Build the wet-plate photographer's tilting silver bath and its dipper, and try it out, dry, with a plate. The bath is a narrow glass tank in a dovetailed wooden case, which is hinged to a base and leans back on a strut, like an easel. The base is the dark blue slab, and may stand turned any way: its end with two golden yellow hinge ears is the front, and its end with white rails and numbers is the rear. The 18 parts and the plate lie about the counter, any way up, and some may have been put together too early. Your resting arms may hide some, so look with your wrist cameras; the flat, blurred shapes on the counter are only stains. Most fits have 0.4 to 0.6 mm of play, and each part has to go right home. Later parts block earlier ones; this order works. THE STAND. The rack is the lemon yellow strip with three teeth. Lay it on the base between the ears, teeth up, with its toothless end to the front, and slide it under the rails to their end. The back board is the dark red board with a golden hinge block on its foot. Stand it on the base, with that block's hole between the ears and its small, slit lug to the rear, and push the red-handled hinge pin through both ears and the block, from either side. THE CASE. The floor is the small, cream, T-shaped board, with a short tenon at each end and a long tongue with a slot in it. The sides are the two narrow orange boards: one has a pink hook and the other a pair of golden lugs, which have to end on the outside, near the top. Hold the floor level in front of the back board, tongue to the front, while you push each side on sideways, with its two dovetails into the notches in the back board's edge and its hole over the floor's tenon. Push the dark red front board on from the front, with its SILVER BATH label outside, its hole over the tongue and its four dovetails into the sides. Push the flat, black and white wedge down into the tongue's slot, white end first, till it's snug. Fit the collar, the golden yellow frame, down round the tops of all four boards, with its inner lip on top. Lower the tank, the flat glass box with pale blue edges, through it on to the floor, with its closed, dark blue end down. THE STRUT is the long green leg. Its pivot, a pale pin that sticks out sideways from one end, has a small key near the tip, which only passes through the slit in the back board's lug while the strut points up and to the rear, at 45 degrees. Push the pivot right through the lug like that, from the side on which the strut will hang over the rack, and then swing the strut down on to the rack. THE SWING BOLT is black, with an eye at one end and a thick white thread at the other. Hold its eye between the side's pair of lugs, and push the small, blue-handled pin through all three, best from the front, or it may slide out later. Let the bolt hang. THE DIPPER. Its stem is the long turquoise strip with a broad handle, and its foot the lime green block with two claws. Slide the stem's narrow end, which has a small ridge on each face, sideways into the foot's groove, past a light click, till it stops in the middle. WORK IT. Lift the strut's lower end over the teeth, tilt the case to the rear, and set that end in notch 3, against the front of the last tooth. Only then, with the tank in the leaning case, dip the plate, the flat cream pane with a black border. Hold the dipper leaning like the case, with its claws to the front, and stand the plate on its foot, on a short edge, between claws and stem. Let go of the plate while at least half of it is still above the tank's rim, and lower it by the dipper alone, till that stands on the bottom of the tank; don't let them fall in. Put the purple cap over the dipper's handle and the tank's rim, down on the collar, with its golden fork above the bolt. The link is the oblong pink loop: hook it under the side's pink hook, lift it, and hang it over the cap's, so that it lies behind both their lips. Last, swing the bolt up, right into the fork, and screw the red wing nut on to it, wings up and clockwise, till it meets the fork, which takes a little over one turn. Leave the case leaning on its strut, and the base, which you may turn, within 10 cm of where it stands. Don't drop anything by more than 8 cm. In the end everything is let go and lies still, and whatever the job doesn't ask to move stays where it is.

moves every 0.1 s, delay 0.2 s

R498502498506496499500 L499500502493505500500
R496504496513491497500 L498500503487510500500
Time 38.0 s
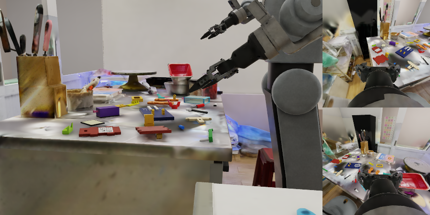C510 R548484639418555482478498598102e689452613 L515525444426558533542502591102e660476415

R494504492515488497500e494477515 L497499506485512500500
R493504491514488497500e493476516 L497500506485512500500e480477460
R493508491514488496500 L496499508486512500500e476475458
R492508489514487496500 L496500510486513499500
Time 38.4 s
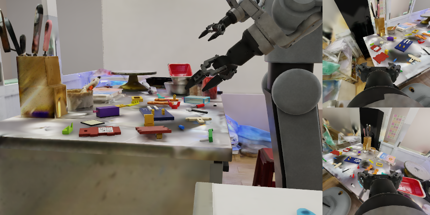C510 R547486638423561483465481592102e686447617 L513525444430565531555520581102e654472405

R491508488514487497500 L495499509486513500500
R490508488514487497500 L495499509486514500500
R489509487513486497500 L495500509487514499500e462477467
R489509486512486497500 L493499509487514499500e458475468
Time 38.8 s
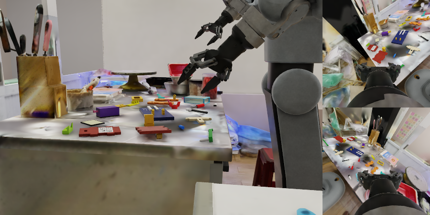C510 R543490635429569484448465578102e682442624 L511525448437571530569535563102e641463391

R489510486512486496500 L493499509487514499500
R488510485512486496500e479502520 L493499509487514500500
R487510485512485497500e477505520 L493499509487514500500
R486509484511485497500 L493500510488515499500
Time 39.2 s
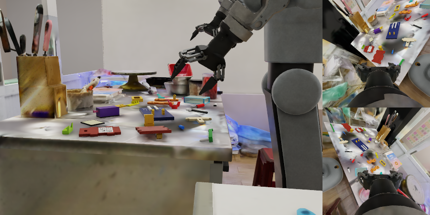C510 R539494631437576484432456559102e675440632 L508525452443577528580544540102e624455379

R487509484511485497500 L491499510488515499500e451476485
R487510484511484497500 L490500509488515499500e450476489
R488511485510484496500 L491500510489515499500
R487511485510484496500 L491500509489515499500
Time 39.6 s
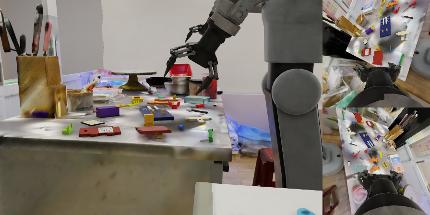C510 R532498625444582484419451531102e663440641 L505525457451583526587548510102e602446373

R487511487510485497500e469502517 L490499510489516498500
R487511487510484497500e469502515 L490499510490516498500
R487510487509484497500 L489498509491516499500
R487510488509484497500 L489499510491516499500
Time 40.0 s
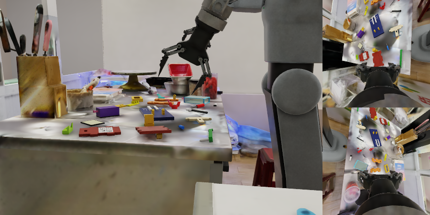C510 R527502620452586485412452505102e651439647 L502525461459588523587545482102e584439373

R489510489508484496500 L488498510491516499500
R489511488508484496500 L489498510491516498500
R489510490508484496500 L488498509491516498500
R491510489507483495500 L488498509492517499500
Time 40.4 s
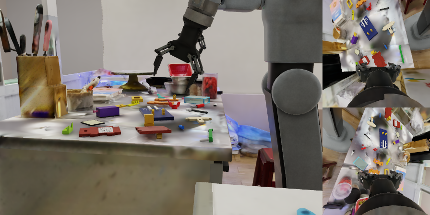C510 R522506615460591485412458478102e638438652 L499525466467592520581538455102e569434377

R491509491507483496500 L489498509493517499500
R491509492507483496500 L489499509493517498500
R493508493507483496500 L489498508493517498500
R493507494506483496500 L489498507493517498500
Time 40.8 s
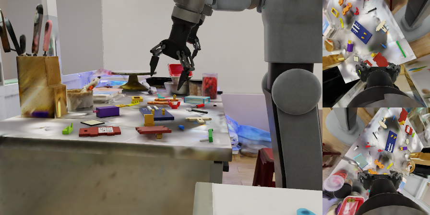C510 R519509612468594486418465455102e627437654 L496525470474595518569531435102e558429381

R494507495505483496500 L489498508493517497500
R494506496505483496500 L489498508494517497500
R497504498503491497500 L490498507495517497500
R498502500e494494500 L491499506495517497500
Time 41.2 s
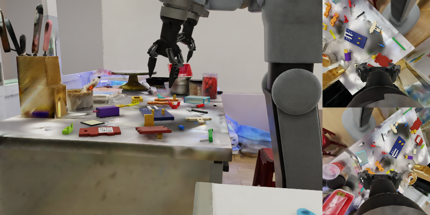C510 R517511610477596486430474433102e618436655 L493524474483597515550521416102e548425388

R500501501e499494500 L491498506495517497500
L492498505496515498500
L494499503498510499500
L496499502498509498500
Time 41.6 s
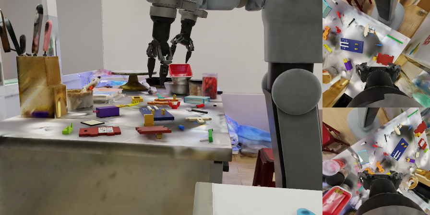C510 R516512610478597487431475432102e615434655 L490524476491599511527513405102e540421394

L496499503498512497500
L495499503498512497500
L495500502497513497500
L496500503497516497500
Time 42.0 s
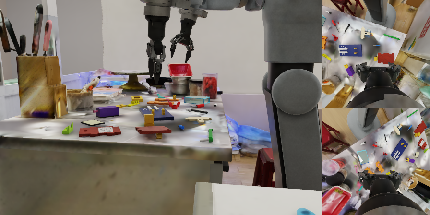C510 R516512610478597487431475432102e615434655 L489524478497600509510509401102e536419398

L496500502499510498500
L497499500
hold
hold
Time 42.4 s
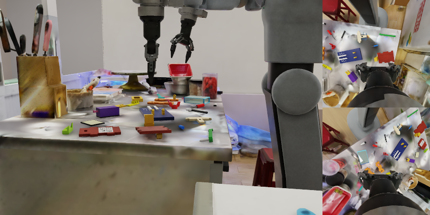C510 R516512610478597487431475432102e615434655 L488524478500600508499508400102e534419400

hold
L500501505500508501460
L501503510501515502460
L503504516501518502467
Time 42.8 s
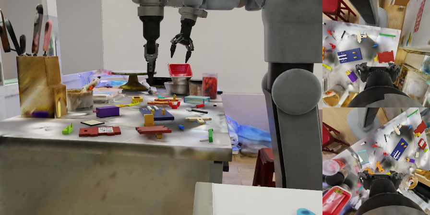C510 R516512610478597487431475432102e615434655 L488524479500600508491508401083e533419401

L504504518501518502486
L504504522501519502500
L504504523501519502500
L504505525501518502500
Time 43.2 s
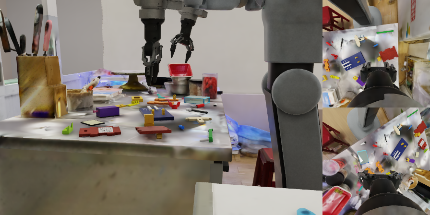C510 R516512610478597487431475432102e615434655 L489526487499600510465509407060e530419405

L504505526501518502500e487478525
L504506527501518502500e486462535
L501506523500518503500
L502509523500518503500
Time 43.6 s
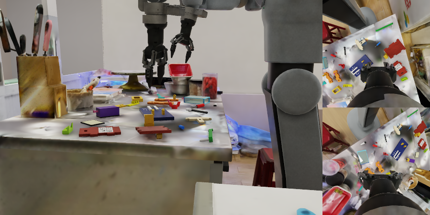C510 R516512610478597487431475432102e615434655 L490527498499599513443510418060e526415413

L503510525500518502500e488484533
L503510526500517503500e488489532
L501511525500517504500
L502514524500518503500
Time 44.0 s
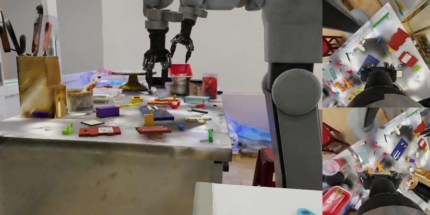C510 R516512610478597487431475432102e615434655 L491532510497599514421506439060e520407427

L503515524501517502500e490497530
L501509515501510501500e496486527
L498508509499509502500
L497511510500511503500
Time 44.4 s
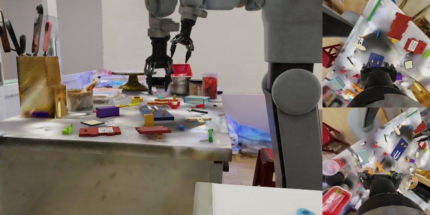C510 R516512610478597487431475432102e615434655 L493536518498599515411505455060e517407436

L502512512501510502500e497492526
L501507507500505501500e501484526
L497505503499505502500
L497507503500506501500
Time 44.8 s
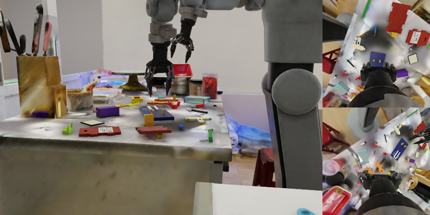C510 R516512610478597487431475432102e615434655 L493540522497599516405502468060e516403445

L500508504500506501500e501492520
L500507504500504501500e502489522
L499505502500504501500
L498506501500504501500
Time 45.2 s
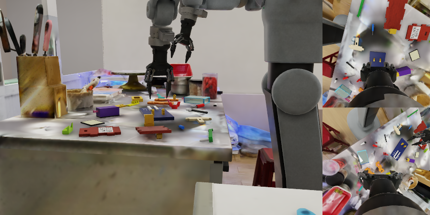C510 R516512610478597487431475432102e615434655 L493542524497599516403501475060e516401450

L499506502500504501500
L500505503500503501500
L499503501e501497507
Le501497506
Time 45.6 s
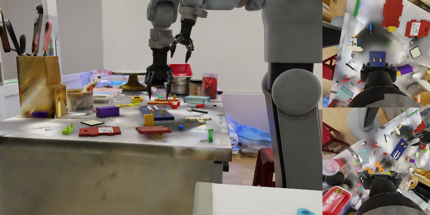C510 R516512610478597487431475432102e615434655 L493544525497599517402500480060e516401453

hold
hold
hold
R493505488502505498460 L500499499505500501500
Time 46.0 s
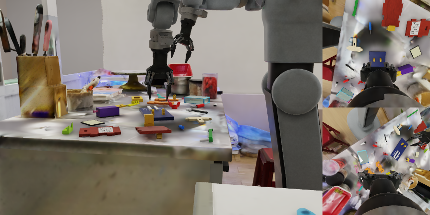C510 R516512610478597487431475432102e613434655 L493545525496599516402500480060e516401453

R487510476503511495460 L500499498509500502500
R491510476502507495460 L503501494506500501500
R490511479502506497476 L505502497506501500500
R487513476503508497488 L502502499508501501500
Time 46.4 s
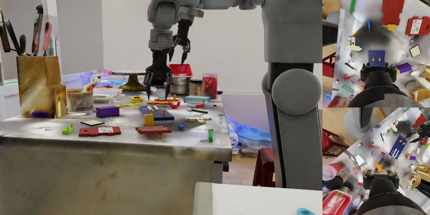C510 R512514603481598491424480439062e603433654 L492544524495597525402500480060e517401448

R488513471503506496500e456489488 L502503495507500501500
R487513472502506496500e457488486 L504502497503500500500
R484511474503506497500 L503501499
R485511474502506498500 L502501501
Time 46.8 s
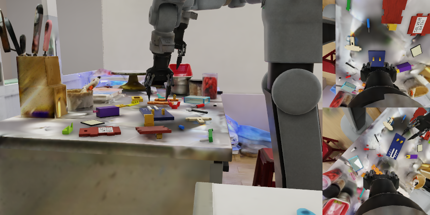C510 R507519592485599497416485448051e587431650 L493545524493594533402500480060e517403442

R487514473502506497500 L502501501
R486516472502506497500e459494476
R486514473502505497500e462492475
R485514477503506498500
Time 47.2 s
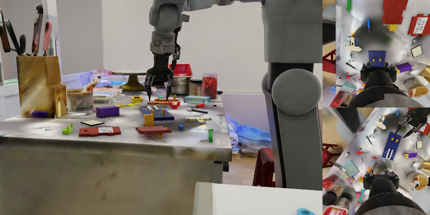C510 R500524579489599501411490456051e569429641 L493545524493594533402500481060e517403442

R483516475503507498500
R487518475503506498500
R487519476503506498500e469499469
R487520477502507497500e470498467
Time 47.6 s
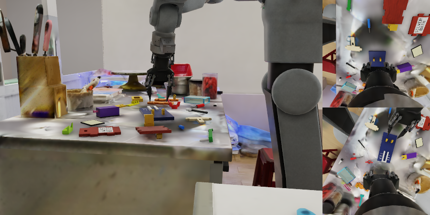C510 R494529571491599506407493464051e557428631 L493545524494594533402500481060e517403442

R486518481503506498500
R491512489502504499500
R496514492502504499500
R496515494502505499500e488498483
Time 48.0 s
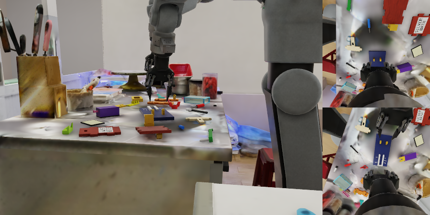C510 R489536563494599509404497471051e546429620 L493545524494594533402500481060e517403442

R497515492501503499500e488496482
R495510497502503499500
R496507498502503499500
R498507497
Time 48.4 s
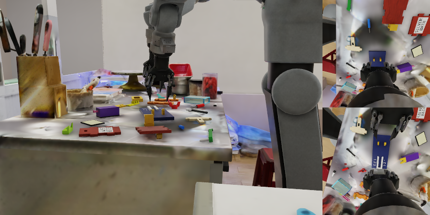C510 R487541560496599512403498477051e542430615 L493545524494594533402500481060e517403442

R501508497500501499500
R501507498500502499500e496496492
R500506497e495494490
R497503499502501500500
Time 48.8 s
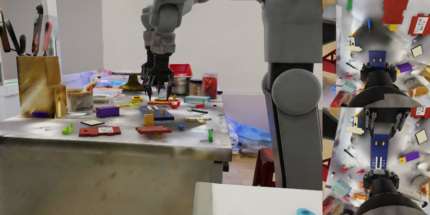C510 R487544559497599512402500480051e540430612 L493545524494594533402500481060e517403442

R497504499
R499503499
R502503500
R502502499e499497498
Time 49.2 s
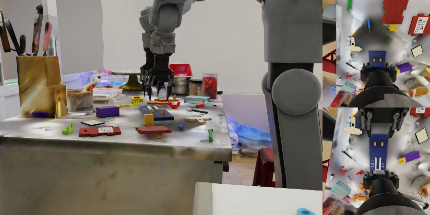C510 R486544559497599514402500481051e539429609 L493545524494594533402500481060e517403442

R502502499e499497498
hold
hold
hold
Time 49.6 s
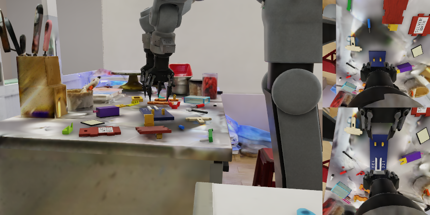C510 R486545558497599514402500481051e539429608 L493545524494594533402500481060e517403442

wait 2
R501509502 L500509501
R501516503 L499516503
R502519504 L499516504
R501513503 L497509503
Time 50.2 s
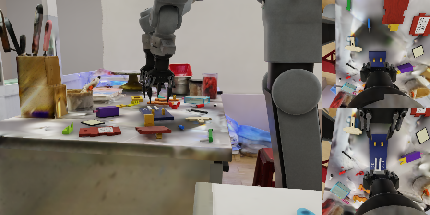C510 R486547559497599513402500481051e538429608 L494548524494594533402501481060e516405443

R500510502e497497494 L497507503
R500509501e496495492 L497507503
R499507502 L497507503
R499506502 L497505503
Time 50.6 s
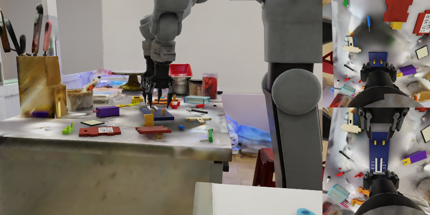C510 R486552559498599513402500481050e538431607 L494552525494594533402501480060e514408445

R500506500 L497503502
R501507500 L497503502
R501506500e497496494 L497504502
R501506501e497495493 L498505503
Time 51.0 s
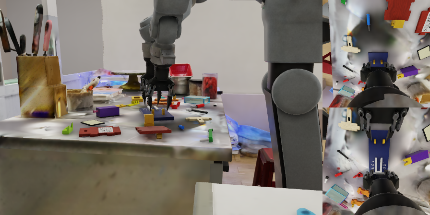C510 R486554560497599513402500481050e537431606 L493554526494594533402501480060e514410446

R499504502 L498503502
R499502501501500500460 L498501502501500500460
R500501500500500500460 L497500501501500500460
R501501500500500500460 L498500501500500500460
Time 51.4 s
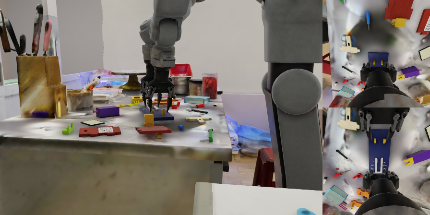C510 R486556560498599514402500481038e537430605 L493556526494594533402500480048e513411447

R499501499500500500465 L500500501500500500460
R499501500500500500465 L500500501500500500460
R500501500500500501465 L500500501501500500460
hold
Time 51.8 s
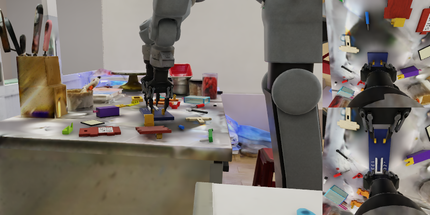C510 R486556560498599514402501481036e537430604 L493556526494594533402500481046e513411447

hold
hold
hold
R500499500 L499498501
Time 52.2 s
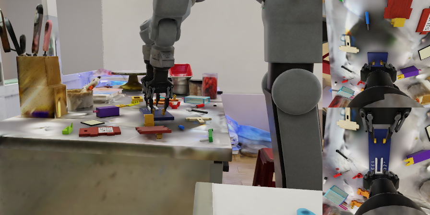C510 R486556560497599514402500481036e537430604 L493556526494594533402500481046e513411447

R500497500 L499496501
R500495500 L500494501
R500492500 L500491501
R498491500e500488497 L498490501
R497491501e499488496 L496490502
R492493500501493501490 L499493503500493501490
R488495498500486500490 L503495503500486501490
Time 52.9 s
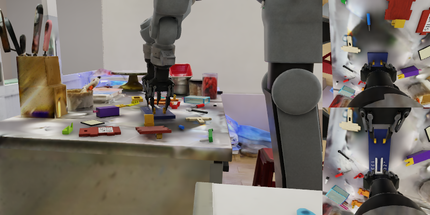C510 R487554560498599513402501481036e537428604 L494554526495594533402501481046e514410446

R488497496500484500490 L506496503501484501490
R489497496501485500490 L506496504501484501490
R489497496501485500490 L506496505501484500490
R489496496501485501490 L505495506501485501490
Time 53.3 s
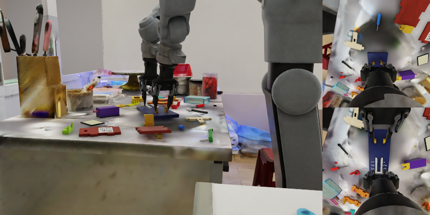C510 R483554557495599512408500460036e536426601 L497554526487595530409501459046e514411445

R489496496501484501490e500505501 L504495507502485501490
R489497495501484501490e500507502 L504496507502484501490
R492499493500485500490 L505497506501484501490
R492498493500485500490 L505496507500484501490
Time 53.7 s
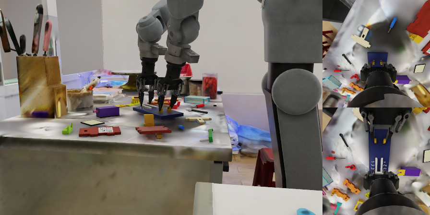C510 R479553554491599511423500437036e535426599 L501553527480595526423501437046e512415446

R491497493500485500490 L503496508501484501490
R491497493501485501490e499506500 L501496509501484502490
R490497492501484501490e500508501 L500496508501484502490
R493498491500485500490 L501496508501484501490e496515506
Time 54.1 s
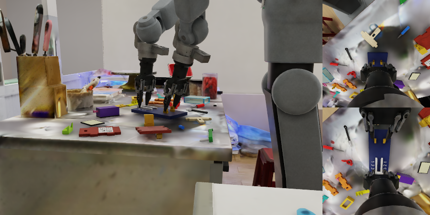C510 R476553551489599509438500422036e534427598 L503553529475595521438501422046e511419449

R493498492500485500490 L501496509501484501490e497517506
R492498491501484501490 L499496509501484501490
R491497492501484501490 L497496510501484502490
R491496491501484501490e499507500 L495495510501484502490
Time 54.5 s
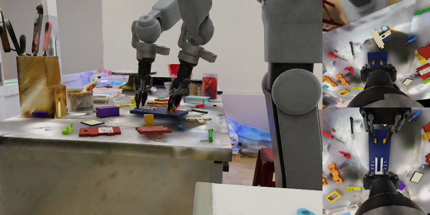C510 R474554545488599505461499408036e533430597 L506554531471595513461500408046e510425454

R492497492501485501490e500510501 L494496511501484501490
R493498490500485500490 L494497509500483501490
R493498490500485500490 L493496510501483502490
R491497490501485501490 L491496509501483502490
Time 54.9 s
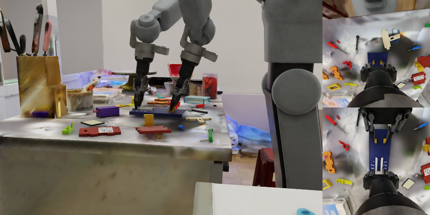C510 R472553540487599502484500401036e533431595 L506553534468595505483500401046e509430460

R494497495501491501490e500506500 L492496507501490501490
R494497497501492501490e500506503 L491496507501491501490
R495498494500491501490 L492496506500489501490
R495498495500491501490 L492497506500489502490
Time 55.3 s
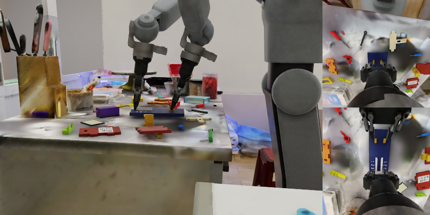C510 R471553537487599500500500400036e532432594 L505553536468595500499500400046e509433465

R495498498500495501490 L491496504501494502490
R496500501 L493498503
R497502502 L494500502
R498503502 L494501502
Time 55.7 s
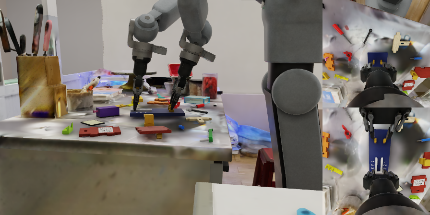C510 R470554535486599499506500400036e532433594 L505554537467594498506500400046e509435467

R497503502 L494501501
R497503501 L494501501
R497502501 L494501501
R497501502 L494500501
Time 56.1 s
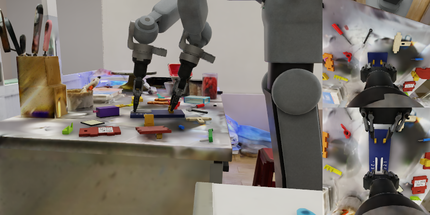C510 R470555535487599499506499400036e532434594 L505555537467595498506500400046e509435467

R497501502 L493499501
R497500502 L493499501
R497500502 L494499501
R497501502 L494499501
R497501502 L493499501
R497500502 L493499501
R497500502 L494499501
R497500502 L494499501
R497500501 L494499501
R498500501 L495499501
L495499501
R499500501 L496499501
L496499501
R500500501500500500514 L497499501500500500490
R500500500500500500513 L497500500
R500500500500500500511 L497500500
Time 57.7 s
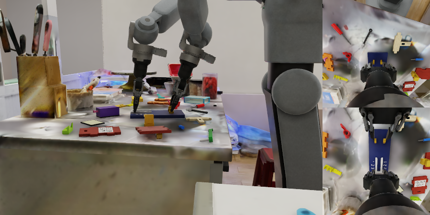C510 R470555535486599499506500400036e532434593 L505555537467594498506500400046e509436467

L498500500
hold
L499500500
R501492501 L499500500500500500514
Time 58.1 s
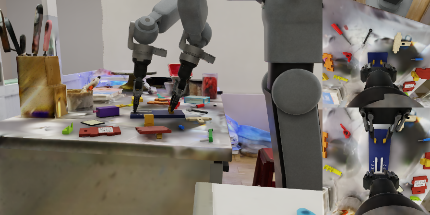C510 R470555535486599499506499400047e532433594 L505555537467595498506500400046e509436467

R501485501 L499500500500500500512
R502474500500501500500 L499500500500500500510
R503468501500502500500
R501473504499509499500 L501496500
